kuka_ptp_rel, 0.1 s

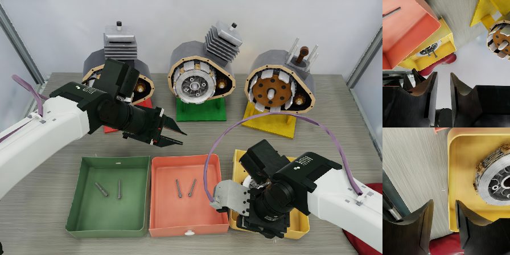R joints 34 83 57 -57 -7 -45, 200 -171 83, 2 17 -99, 99 -17 0, 30. L joints -24 102 87 -43 23 -93, 371 40 187, 29 -55 -78, 81 -29 50, 18. Camera 4 0 709, 60 1 -80, 2 -100 0

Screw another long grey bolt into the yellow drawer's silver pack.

R: PTP_REL {A1 0.02, A2 0.27, A3 -0.81, A4 1.11, A5 0.01, A6 0.01}
R: GRIP(29.9)
L: GRIP(18.1)
